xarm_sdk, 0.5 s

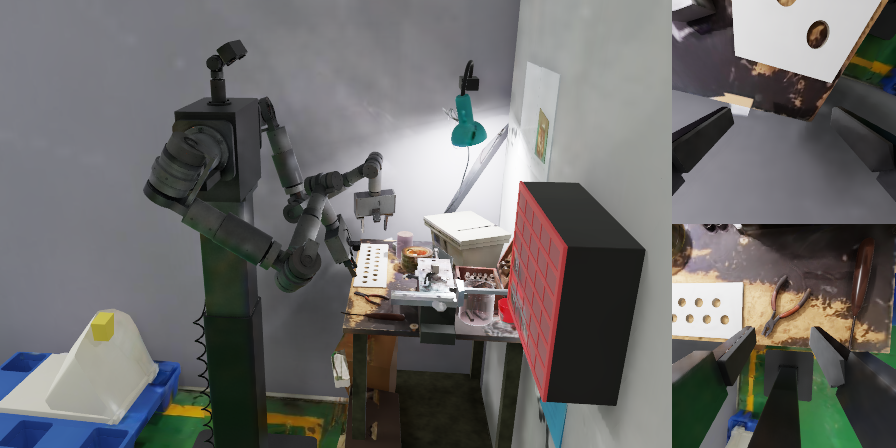R 399 -34 110, 40 12 -91, 4 -99 -11, 44. L 442 453 64, -1 26 -97, -97 -25 -6, 80. Camera 516 -1714 871, -10 93 -34, 99 10 0
right.set_servo_cartesian([399.2, -33.6, 109.5, -173.2, -23.7, -0.3])
right.set_gripper_position(470)
left.set_servo_cartesian([442.4, 452.5, 63.9, -176.4, 14.4, -74.6])
left.set_gripper_position(845)

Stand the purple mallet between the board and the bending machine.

right.set_servo_cartesian([399.6, -34.0, 109.6, -173.2, -23.7, -0.3])
right.set_gripper_position(464)
left.set_servo_cartesian([464.5, 419.5, 61.2, -171.7, 2.9, -67.3])
left.set_gripper_position(850)
